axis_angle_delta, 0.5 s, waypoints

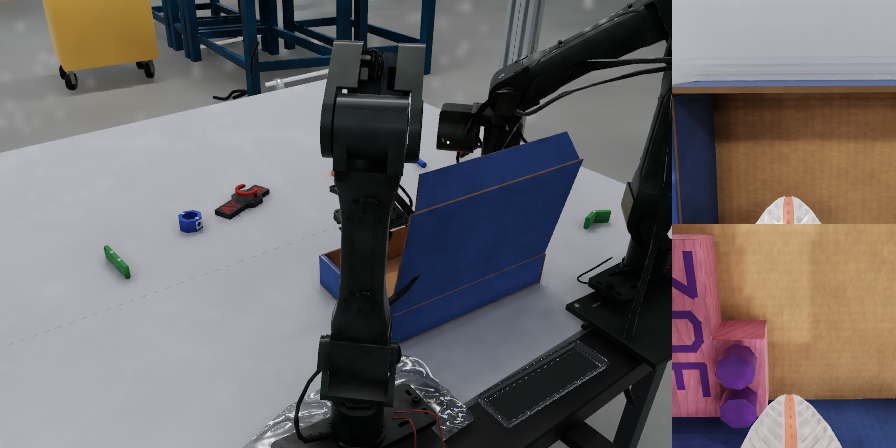R 190 -123 83, 0 0 -100, 100 -5 0, 0. L 261 91 73, 26 -1 -97, -5 -100 0, 0. Camera -404 589 625, 71 -48 -51, -56 -83 0

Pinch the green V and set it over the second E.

right position: -0.1 0.1 0.3; rotation: -0.09 -1.00 0.00 0.2
left position: 0.4 -0.2 2.6; rotation: -0.73 -0.64 0.22 1.6
